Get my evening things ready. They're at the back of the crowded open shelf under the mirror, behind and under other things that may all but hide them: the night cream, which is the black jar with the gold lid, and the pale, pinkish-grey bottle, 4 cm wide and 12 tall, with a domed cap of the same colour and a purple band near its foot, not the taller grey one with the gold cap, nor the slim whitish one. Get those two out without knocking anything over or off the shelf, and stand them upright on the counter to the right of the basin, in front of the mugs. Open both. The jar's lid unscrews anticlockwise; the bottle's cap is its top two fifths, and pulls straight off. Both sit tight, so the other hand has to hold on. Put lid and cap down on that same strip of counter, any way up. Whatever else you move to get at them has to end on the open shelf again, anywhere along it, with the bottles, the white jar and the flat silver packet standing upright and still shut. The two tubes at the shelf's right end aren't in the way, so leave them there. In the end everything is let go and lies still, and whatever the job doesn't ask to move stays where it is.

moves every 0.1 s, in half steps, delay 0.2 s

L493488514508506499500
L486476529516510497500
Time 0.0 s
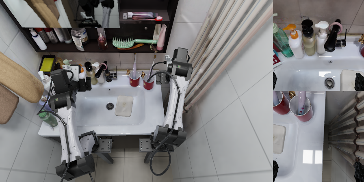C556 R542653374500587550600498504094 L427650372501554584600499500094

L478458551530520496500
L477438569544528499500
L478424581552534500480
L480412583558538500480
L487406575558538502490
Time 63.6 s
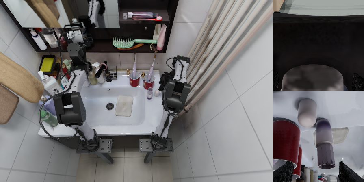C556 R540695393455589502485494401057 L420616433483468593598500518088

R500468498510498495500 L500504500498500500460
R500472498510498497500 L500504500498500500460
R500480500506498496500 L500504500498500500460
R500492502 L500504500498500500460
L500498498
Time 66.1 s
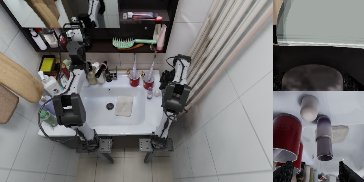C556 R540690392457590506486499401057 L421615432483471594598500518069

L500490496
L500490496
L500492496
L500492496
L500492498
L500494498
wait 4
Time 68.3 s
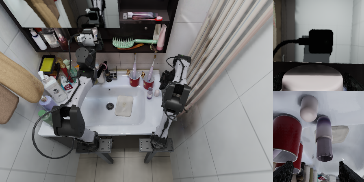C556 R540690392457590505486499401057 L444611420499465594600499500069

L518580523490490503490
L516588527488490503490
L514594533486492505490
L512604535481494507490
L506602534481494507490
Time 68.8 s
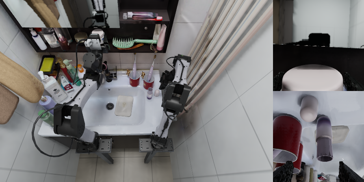C556 R540690392457590505486499401057 L451614419499461592600498500069

L504600530481494507490
L504594530481494507490
L504594528481494507490
L506594528481494507490
L506596528481496507490
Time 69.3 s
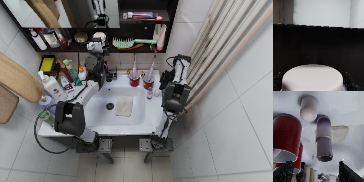C556 R540690392457590505486499401057 L451618419499461592600498501069

L506598530480496507490
L506592530480496507490
L506586528480496507490
L506582528481496507490
L506582528480496507490
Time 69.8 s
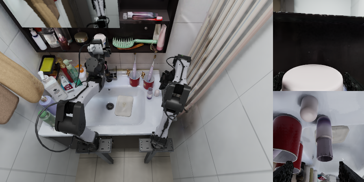C556 R540690392457590505486499401057 L451621419498461592600498501069

L506584528480496507490
L506584530480496507490
L506576526480496505490
L505548516488498503490
L502516504496498502518
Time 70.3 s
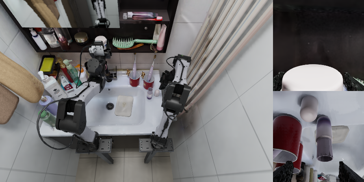C556 R540690392457590505486499401057 L452627421498465594600499502069

L500508502496500502518
L500508502496500502516
L500508502
L500508502
L500508502
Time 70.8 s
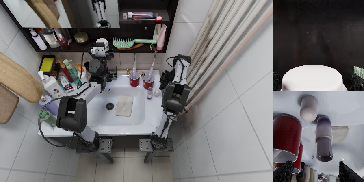C556 R540690392457590505486499401057 L452630422497467594600500503085

L500508502
L500508502
L500508502
L500508502
L500504500
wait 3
L500496498
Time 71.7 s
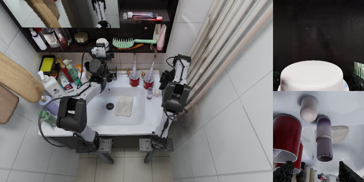C556 R540690392457590505486499401057 L452631423497469595600501503085

L500496498
L500496498
L498496498
L498496498
L500496498
L500496498
L500496498
L498496498
L500496498
L500496498
L500496498
L500496498
L500496498
L498496498
L498496498
L500496498
L502496472
L502496448
L499494430500500498500
L497490430498498498500
L487500451488494499500
L480514473478492499500
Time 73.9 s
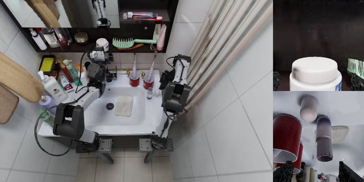C556 R540690392457590505486499401057 L452630414498468595600500502085

L468528492466490498500
L458536499456490497500
L448532502448488494500
L434516499446484492500
L430508493446484492509
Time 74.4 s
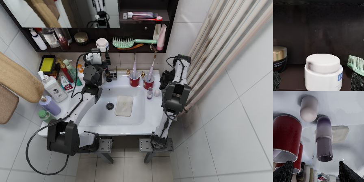C556 R540690392457590505486499401057 L448629406495479598600500505085

L431518489442484492509
L435530490440486492505
L439534488440488492500
L453536491447490490500
L462540497451494491500
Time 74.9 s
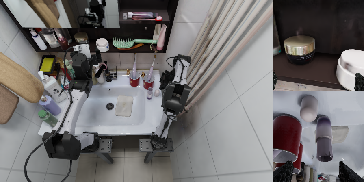C556 R540690392457590505486499401057 L434626404483506598599500517094

L475546514458498493500
L478544527466498494500
L488534525476500494500
L492520528486500495500
L492508526492502495500
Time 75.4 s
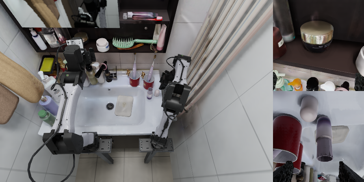C556 R540690392457590505486499401057 L427629403478527594598501522094

L492498530
L492496532
L494496532
L492496532
L492496530
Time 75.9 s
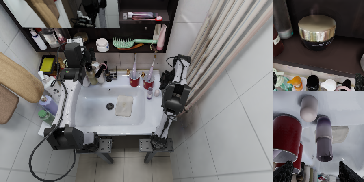C556 R540690392457590505486499401057 L426631406479531593598502522094

L492494524
L495494520
L495492518
L495492518
L495492518
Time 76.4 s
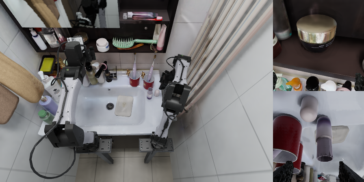C556 R540690392457590505486499401057 L426631408479532592598502521094

L497494514
L497500508
hold
hold
hold
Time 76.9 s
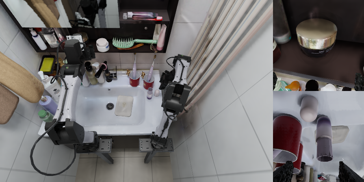C556 R540690392457590505486499401057 L425630410480532593598501521094

hold
L495508522
L487518545
L482526565
L481524577
L485506577510502501500
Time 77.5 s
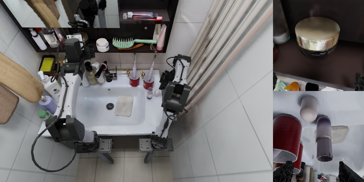C556 R540690392457590505486499401057 L424633413480535592598500522094

L487488577514502503500
L490488561512502503500
L491488549508502503500
L493488538506502502500
L494490532506502502500
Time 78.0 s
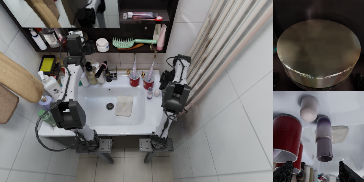C556 R540690392457590505486499401057 L421638427480535591598500522094

L497492520
L499492512
L499490508
L499490508506500504500
L499492508506500504500
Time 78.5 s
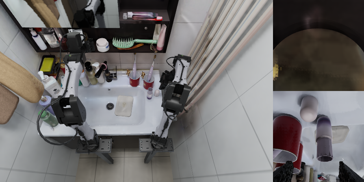C556 R540690392457590505486499401057 L420637431480534592598499521094

L499492508
L500492506504500502460
L500494506504500502460
L500496504502500502460
L500496502502500502460
L500496502502500502460
L500496500502500502460
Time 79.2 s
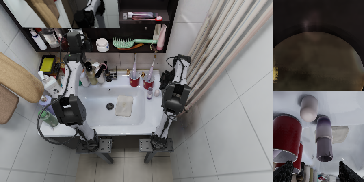C556 R540690392457590505486499401057 L420637432481533592598499521072

L503494484
L506492470
L506492470
L509492459
L509490451
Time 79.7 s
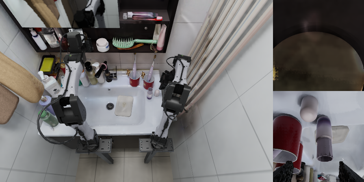C556 R540690392457590505486499401057 L420637432481532593598500521072

L510490447
L507490454
L507488456
L507486456
L509486453
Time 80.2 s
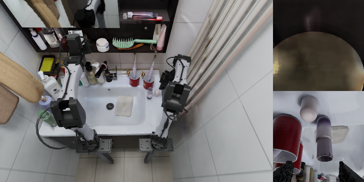C556 R540690392457590505486499401057 L420637429481532593598500520072

L510486449
L510484449
L507484456
L507484462
L506484468
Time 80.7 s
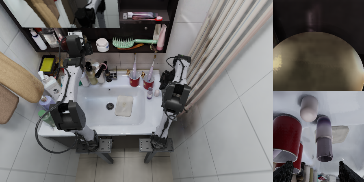C556 R540690392457590505486499401057 L421637425481533593598500521072

L506484468
L506484468
L506484468
L506484472
L505486484
L502492494
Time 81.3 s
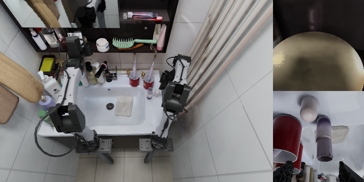C556 R540690392457590505486499401057 L421636422480533592598500521072

hold
L500504502
L500504502
hold
hold
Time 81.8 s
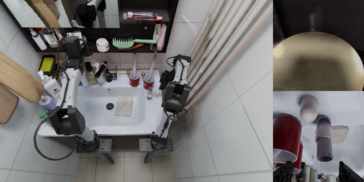C556 R540690392457590505486499401057 L421634421480532593598500521072

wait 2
L506498476
L511496451
L521490423
L526476410504502500490
L519480433
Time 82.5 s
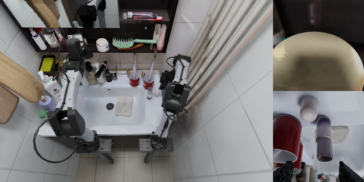C556 R540690392457590505486499401057 L422636417480534592598501521072

L526498444500508498490
L536522448498514498490
L556544448494524498490
L572542449496534500490
L565524464500532498490
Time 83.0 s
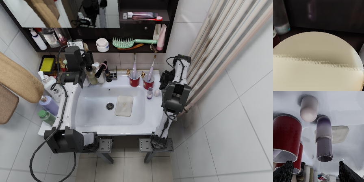C556 R540690392457590505486499401057 L428635403483532593598501518072

L568522469502536500490
L572524469504538500490
L581528465504542500490
L585522464506544500490
L585514464510544501490
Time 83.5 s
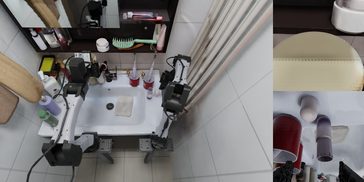C556 R540690392457590505486499401057 L439644394500536593600499501072

L583510464512544499490
L585512464512544499490
L585512466512544499490
L585512466512544499490
L585514466512544499490
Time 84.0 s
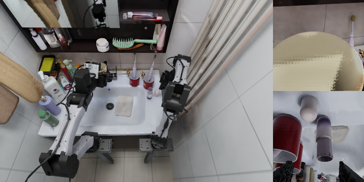C556 R540690392457590505486499401057 L453653385521537590598498478072

L585516466512544499490
L583516466512544497490
L583518466512544497490
L583518466514544495490
L585518466514544495490
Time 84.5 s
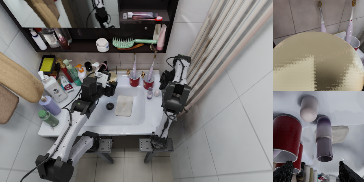C556 R540690392457590505486499401057 L467662377542538583590498456072

L583520466514544495490
L583518466514544495490
L581518465514544495490
L562500476515532493490
L562506478513532493490
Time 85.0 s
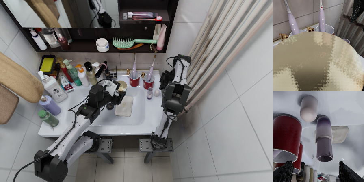C556 R540690392457590505486499401057 L480673370560538570577497436072

L566516478513534493490
L576532473510540495490
L560524478508532497490
L562516478510534495490
L566514476513536491490
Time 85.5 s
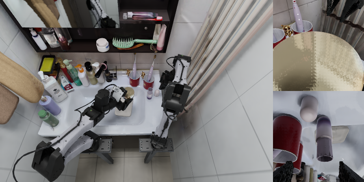C556 R540690392457590505486499401057 L491681364572537559564497423072

L576530469511540493490
L560524474509534493490
L560518474511534491490
L566514476513536489490
L576528467513542491490
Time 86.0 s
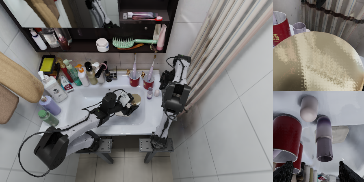C556 R540690392457590505486499401057 L500691360580538546551496414072

L560520472511534491490
R499504488500506502500 L558518472511534489490
R498508474502512502500 L564516470513536487490
R497508462504516504500 L575532465511542489490
R500488474510516503500 L558520468509536491490
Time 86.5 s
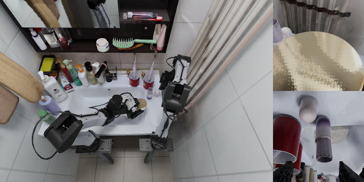C556 R540692391457590504485497401057 L511699356587537532536496407072

R502478472516522501500 L558512472511536487490
R499484460518528503500 L566506474513538483490
R496494446514532507500 L576518471511540485490
R496496442515536509529 L572522477511536487490
R498498444518538507529 L565516482513530483490
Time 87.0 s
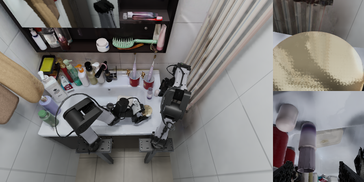C556 R539696380456589506476495403057 L520711350591539516519494402072

R495498450516534507515 L555510490513524483490
R496498448516536507500 L545512493511518485490
R498500448517536509500 L538512495509516487490
R496504448515534509500 L534510496509514487490
R495500454513530509500 L528506496507512488490
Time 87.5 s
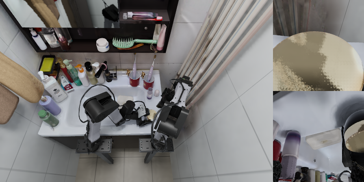C556 R539699365456588518456497410086 L528719347593537507509496401072

R494498464514526507500 L520500495507512488490
R494498468512524507500 L518496497507510490490
R494498472512520507500 L516498497505510490490
R495494480512516505500 L514500497505510492490
R493496483510514507500 L514504495504510494490
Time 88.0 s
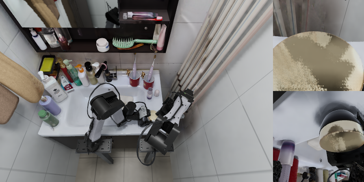C556 R539702354457586529441498419086 L530722348594535506508497400072

R491494485508510507500 L512504495502510494490
R489494483508508507500 L514504495502510494490
R489494483508508507500 L512504495502510494490
R485494481508506507500 L512504495502510494490
R485494479508506507500 L513504493502510494490
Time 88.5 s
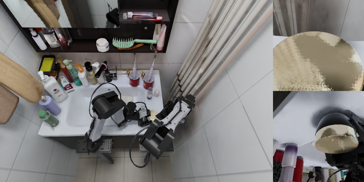C556 R540703350459584535434499425086 L530723348594534506508498400072

R485494485506502504500 L513504493502510494490
R485492491506500504500 L513502493502510494490
R484492495506498504500 L512500495502510494490
R484492497506498504500 L513502493502510494490
R484492497506500504500 L513502493502510494490
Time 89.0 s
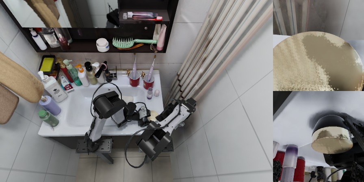C556 R541703348460584537431499427086 L530723348594534507508498400072

R486490497506500504500 L509500493502510496490
R488492497 L505500492502508498490
R492494497 L502500494
R496498500
hold
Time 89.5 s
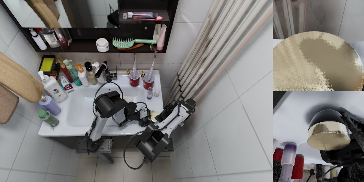C556 R539702347459583538432500427086 L532723347595532503504499400072

hold
hold
hold
R492512499 L500506502
R480524499 L498508502
R474532500 L498508500
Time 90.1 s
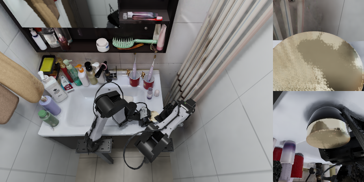C556 R538702347458582539432499427086 L532723347595532502503499400072

R475532508 L498506500
R491520515502504496500 L498506500
R499520520504506496500 L498506500
R502520524504506496500 L496506500
R503520520504504496500 L496506500
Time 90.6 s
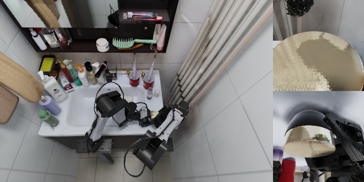C556 R532708345456582536433497426086 L532723347595531502502500400072

R502516522504504494500 L498506500
R506514524506506494500 L498506500
R504516522504504494500 L496506500
R507512520504504494500 L498506500
R507514520502504496500 L498506500
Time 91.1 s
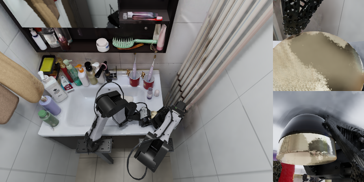C556 R530712346456582537433497426086 L532724347595531502502500400072

R505518518502504496500 L498506500
R503520516 L498506500
R501516512 L498506500
R500514506 L498504500
R502512502494504498491 L498504500
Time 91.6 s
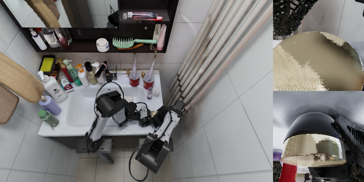C556 R530713348457581540432501427086 L532724347595531502503499400072

R502510502494502498491 L498504500
R504508502496502498494 L498504500
R504506502 L498506500
R504506502 L498504500
R504504502 L498504500
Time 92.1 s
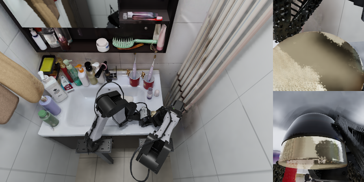C556 R530714349457581540432500427077 L532724347595531502503499400072

R506504502 L498504500
R506502500 L498504500
R504502500 L498504500
R504502502 L498504500
R504500502500502498460 L498504500
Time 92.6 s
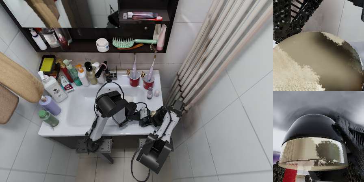C556 R530714349458582539432500427077 L532724347595531502503499400072

R504500502502502498460 L498504500
R500500500500500500460 L498504500
R500500500500500500460 L498504500
R500500500500500500460 L498504500
L498504500
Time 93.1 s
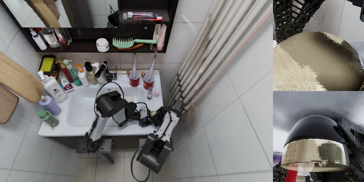C556 R530714349459582540431501427072 L532724347595531502503499400072

L498504500
L498504500
L498504498
L498504498
L498504498
L498504498
L498504498
R500500500500492500490 L498504498
R498500498500482500490 L498504498
R498498498500468500490 L498504498
R496498498500454500490 L498504498
R496498496502446500490 L498504498
R496498494502444498490 L498504496
R497498492504442498490 L498504494
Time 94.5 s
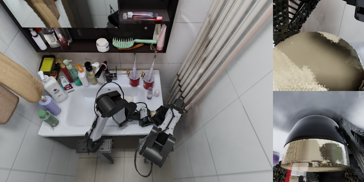C556 R530714350454582533441499420072 L532724348595531504504499400072

R497498492504440498490 L498504494
R499498492504440498490 L498504494
R499498492504440498490 L498504494
R499500490502438496490 L498504494
R499500490502438496490 L498504494
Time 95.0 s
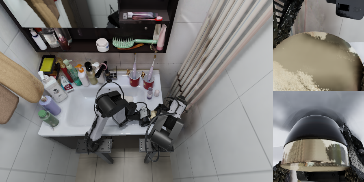C556 R529714349445581518467498406072 L532724348595531504504499400072

R499500490502438496490 L498504494
R499500490502438498490 L498504494
R499500490502438498490 L498504494
R499500490502438500490 L498504494
R501500490502438500490 L498504494
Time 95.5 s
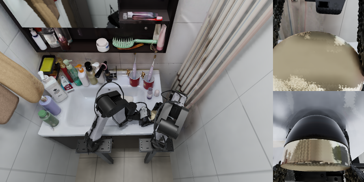C556 R529714349443582499499499400072 L532724348595531504504499400072

R501500490502438500490 L498504494
R501500490502436500490 L498504494
R501500492502436502490 L498504494
R501500492502438502490 L498504494
R501500492502440502490 L498504494
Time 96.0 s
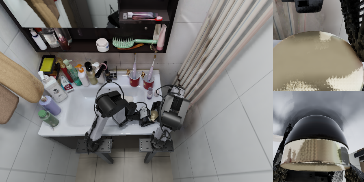C556 R529714348447583481531499405072 L532724348595531504504500400072

R503502492502448502490 L498504494
R503502492500454504490 L498504494
R500502494500468504490 L498504494
R500502494498476504490 L498504494
R498494496498482504490 L498504494
